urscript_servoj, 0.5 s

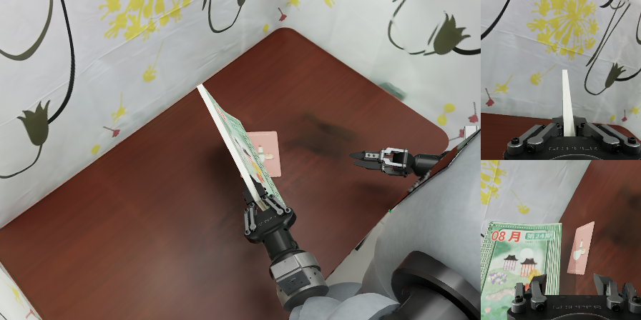R joints -131 29 18 121 101 23 -24, 254 -198 105, 84 45 -29, -8 -43 -90, 60. L joints 95 -37 15 -137 -31 -14 -39, 335 58 226, 91 -39 -15, -33 -89 30, 13. Camera 58 346 953, 37 -36 -85, -70 -72 0
servoj([-2.2818, 0.4975, 0.3184, 2.1054, 1.7667, 0.4094, -0.4221]) # right
rq_move(106) # right
servoj([1.6615, -0.6393, 0.2605, -2.3934, -0.5355, -0.2478, -0.6766]) # left
rq_move(223) # left

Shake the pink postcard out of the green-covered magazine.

rq_move(105) # right
servoj([1.7880, -0.6299, 0.1906, -2.3422, -0.6375, -0.5058, -0.7131]) # left
rq_move(255) # left
